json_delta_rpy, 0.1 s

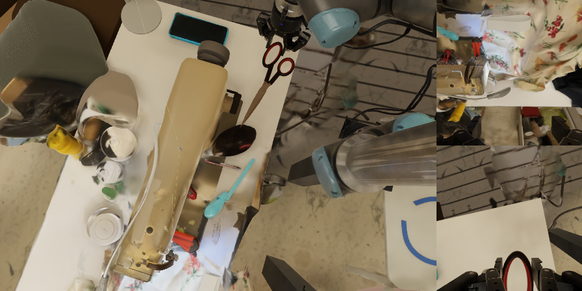R 329 -433 77, -2 6 -100, -98 21 3, 41. L 367 296 439, 49 -2 -87, 0 100 -2, 88. Camera 358 5 841, 5 -17 -98, -95 -30 0

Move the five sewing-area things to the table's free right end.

{"right": {"position": {"x": -0.2, "y": -6.0, "z": -1.2}, "rotation": {"roll": 0.1, "pitch": -0.2, "yaw": 0.8}, "grip": 0.00}}
